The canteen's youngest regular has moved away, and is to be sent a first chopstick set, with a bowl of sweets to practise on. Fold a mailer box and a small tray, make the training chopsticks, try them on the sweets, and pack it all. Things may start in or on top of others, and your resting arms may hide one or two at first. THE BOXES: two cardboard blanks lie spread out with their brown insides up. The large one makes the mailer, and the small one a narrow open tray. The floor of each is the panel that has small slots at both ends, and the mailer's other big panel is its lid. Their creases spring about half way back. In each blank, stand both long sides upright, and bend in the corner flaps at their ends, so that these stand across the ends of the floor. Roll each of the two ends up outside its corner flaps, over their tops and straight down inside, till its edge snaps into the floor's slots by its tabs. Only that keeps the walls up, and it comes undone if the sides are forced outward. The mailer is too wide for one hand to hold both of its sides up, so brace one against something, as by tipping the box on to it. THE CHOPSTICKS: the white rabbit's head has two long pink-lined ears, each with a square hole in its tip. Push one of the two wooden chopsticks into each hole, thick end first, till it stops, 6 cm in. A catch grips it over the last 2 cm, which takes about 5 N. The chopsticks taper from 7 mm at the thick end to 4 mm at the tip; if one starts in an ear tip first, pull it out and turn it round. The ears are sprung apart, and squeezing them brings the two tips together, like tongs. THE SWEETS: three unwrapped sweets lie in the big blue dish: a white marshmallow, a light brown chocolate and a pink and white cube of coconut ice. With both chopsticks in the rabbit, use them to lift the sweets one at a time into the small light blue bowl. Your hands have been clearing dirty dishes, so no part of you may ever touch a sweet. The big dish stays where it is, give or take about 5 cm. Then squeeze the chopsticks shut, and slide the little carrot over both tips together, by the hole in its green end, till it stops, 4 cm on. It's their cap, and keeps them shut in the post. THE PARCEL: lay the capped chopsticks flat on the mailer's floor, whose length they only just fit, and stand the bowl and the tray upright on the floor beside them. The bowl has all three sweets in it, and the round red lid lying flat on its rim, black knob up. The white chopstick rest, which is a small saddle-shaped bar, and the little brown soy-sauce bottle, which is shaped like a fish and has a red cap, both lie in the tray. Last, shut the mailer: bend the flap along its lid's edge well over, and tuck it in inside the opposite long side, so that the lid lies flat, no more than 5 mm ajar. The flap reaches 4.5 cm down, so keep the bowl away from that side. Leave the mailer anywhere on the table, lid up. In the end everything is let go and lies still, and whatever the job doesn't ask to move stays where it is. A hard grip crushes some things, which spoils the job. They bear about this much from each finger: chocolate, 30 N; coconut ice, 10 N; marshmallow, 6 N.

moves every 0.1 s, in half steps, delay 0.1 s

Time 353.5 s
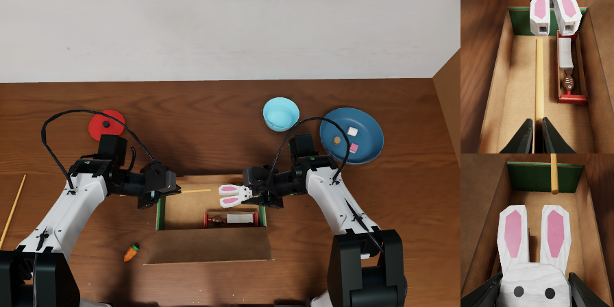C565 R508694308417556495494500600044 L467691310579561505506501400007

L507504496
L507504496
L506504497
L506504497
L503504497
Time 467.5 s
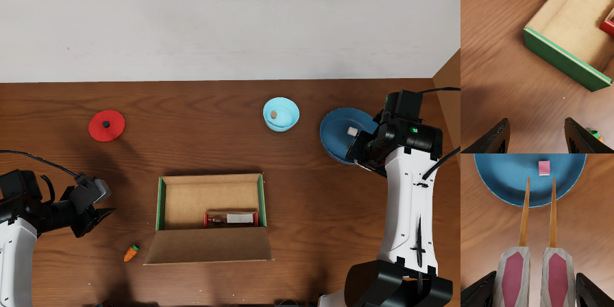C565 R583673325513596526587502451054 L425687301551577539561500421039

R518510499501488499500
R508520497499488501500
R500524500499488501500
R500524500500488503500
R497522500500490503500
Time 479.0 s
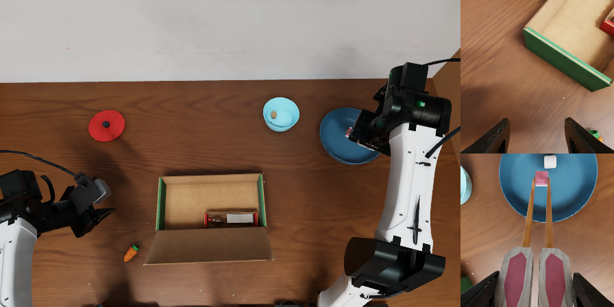C565 R581664334511595528590502457050 L425687301551577539561500421039

R506502494
R506502494
R506502494
R506502494
R506502494
R504502496
R504502496
R503502497
R503502497
R501502496
R476492510503490500500
R451482524504480499500
R446480528504478499500
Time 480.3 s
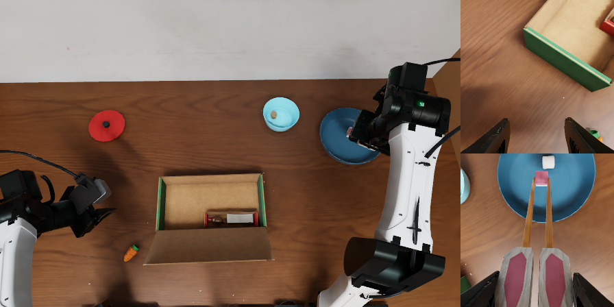C565 R580663335511595528591501458050 L425687301551577539561500421039

R439482536506474500500
R436490538504470499500
R441496534504472499500
R434500536504470499500
R429502540506468500500
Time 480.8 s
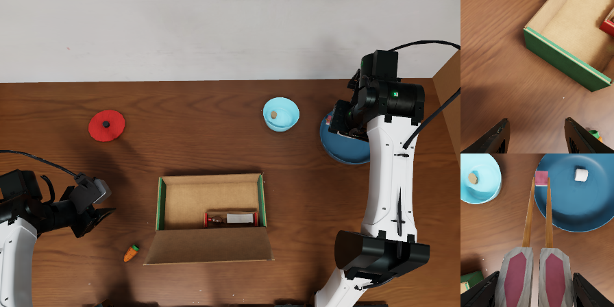C565 R568661341508594532596501472050 L425687301551577539561500421039

R438502537506470500500
R436508538507468501500
R439510538507470501500
R439510536507470501500
R455510526504478501500
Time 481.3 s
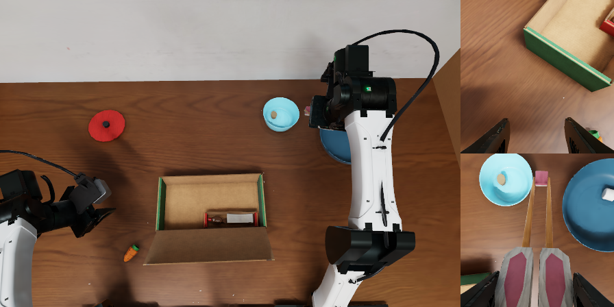C565 R556662348504593536599500489050 L425687301551577539561500421039

R462510521504480501500
R466510520504482501500
R465514518501482501500
R468520516499484501500
R472520514499486501500
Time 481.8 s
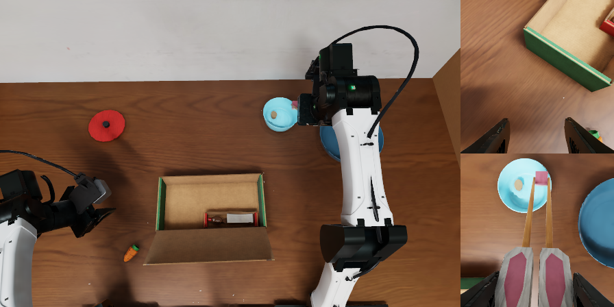C565 R550664351501592539600500498050 L425687301551577539561500421039

R475514514501486501500
R476512513503486503500
R475514511500486503500
R475520506497488503500
R479520504497490503500
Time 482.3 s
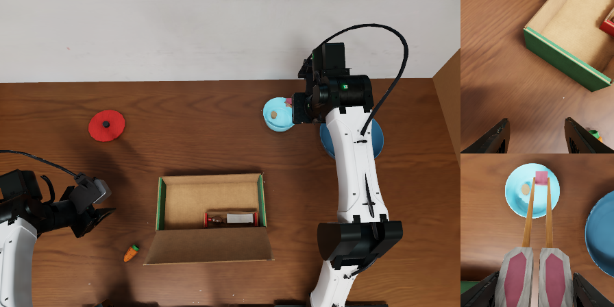C565 R547665353500591540600500502050 L425687301551577539561500421039

R483516503497490503500
R487516501496492501500
R489516500496492501500
R489516500496492501500
R489514500497492503500
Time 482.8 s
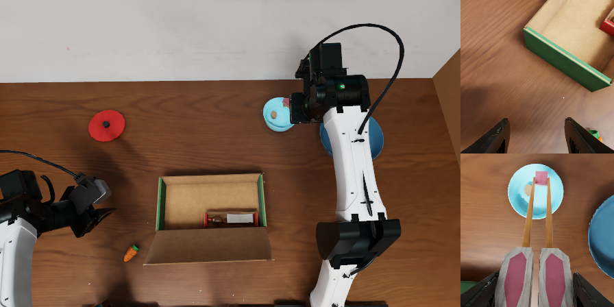C565 R546665354499591541600500504050 L425687301551577539561500421039

R489514500497494503500
R489514500497494503500
R490514499497494503500
R490514499496494501500
R490514499496494501500
R489512500497494503500
R489512500497494503500
R489512500497494503500
R490512499497494503500
R490512499497494503500
R490512499496494501500
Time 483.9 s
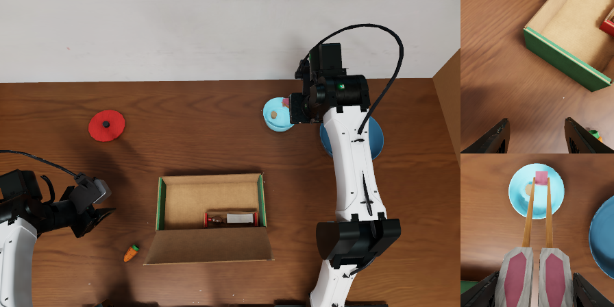C565 R546666354498591540600500504050 L425687301551577539561500421039

R492510500497494500500
R492510500
R493508499
R494508500
R494508500
R494508500
R494508500
R494508500
R504518501
R513528504
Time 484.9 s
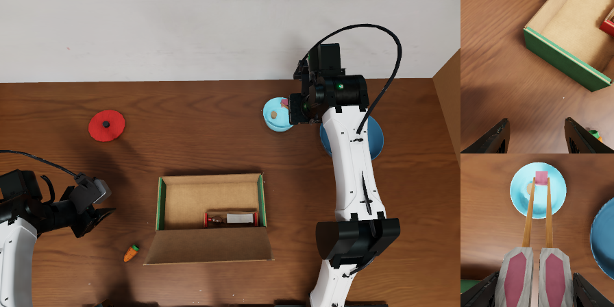C565 R545666354498592540600500506050 L425687301551577539561500421039

R518536504
R521532504497500503500
R521526504497500503500
R516522507496502501500
R510520504
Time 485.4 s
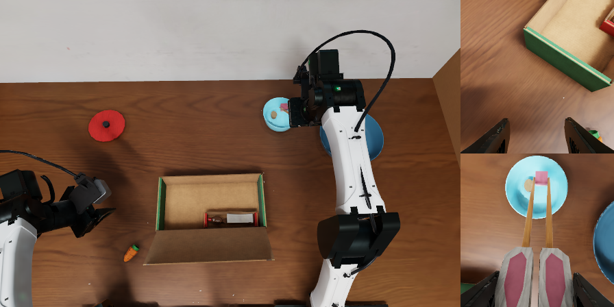C565 R547673356497592538600500507050 L425687301551577539561500421039

R507524507493500501500
R507520507
R507516507
R507508507
R507508504
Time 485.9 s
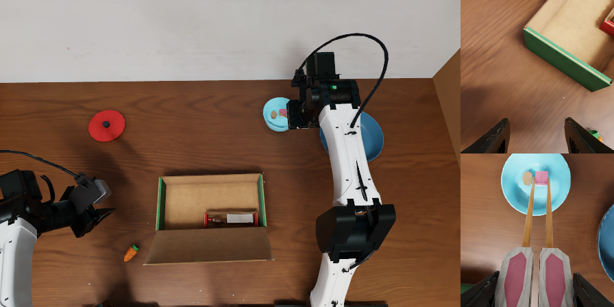C565 R547678356497594534600500508050 L425687301551577539561500421039

R507516499
R508518497
R508506497
R508496497
R508492497
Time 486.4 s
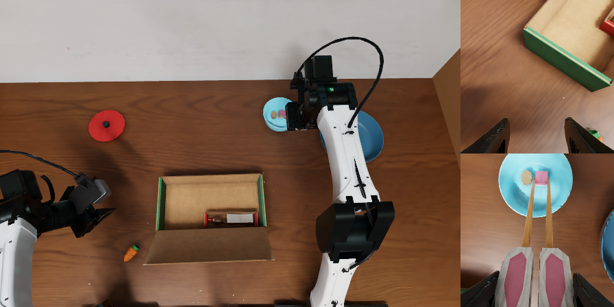C565 R547681357497594534600500508050 L425687301551577539561500421039

R508492497
R507492499
R507492499
R507492499
R507492499
R507492499
R508492497
R508492497
R508490497
R507488499
R507488499
